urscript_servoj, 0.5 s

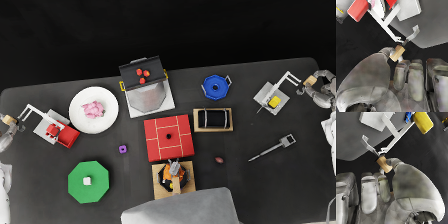R joints 14 -44 92 70 -97 2 -2, 523 -503 137, 66 41 -62, -55 83 -3, 15, tips -38 -83 195, -37 -105 194, -19 -77 100, 0 -79 94, 19 -84 81. L joints 19 -51 80 72 -87 0 -8, 546 469 137, 63 -46 -62, 57 82 -3, 15, tips -40 86 193, -39 109 194, -17 76 101, 2 78 95, 21 81 85. Camera 181 25 1073, 32 -5 -95, -16 -99 0
servoj([0.2467, -0.7700, 1.6143, 1.2281, -1.6989, 0.0412, -0.0352]) # right
rq_move(214) # right
set_thumb([-0.038, -0.083, 0.195]) # right
set_index([-0.037, -0.105, 0.194]) # right
set_middle([-0.019, -0.077, 0.100]) # right
set_ring([0.000, -0.079, 0.094]) # right
set_little([0.019, -0.084, 0.081]) # right
servoj([0.3362, -0.8834, 1.4005, 1.2568, -1.5225, 0.0040, -0.1482]) # left
rq_move(215) # left
set_thumb([-0.040, 0.086, 0.193]) # left
set_index([-0.039, 0.109, 0.194]) # left
set_middle([-0.017, 0.076, 0.101]) # left
set_ring([0.002, 0.078, 0.095]) # left
set_little([0.021, 0.081, 0.085]) # left

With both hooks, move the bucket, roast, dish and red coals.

servoj([0.3284, -0.7283, 1.5531, 1.1718, -1.7377, 0.0215, -0.0375]) # right
rq_move(255) # right
servoj([0.4226, -0.8248, 1.3424, 1.1925, -1.5679, -0.0056, -0.1472]) # left
rq_move(254) # left
set_index([-0.039, 0.108, 0.194]) # left
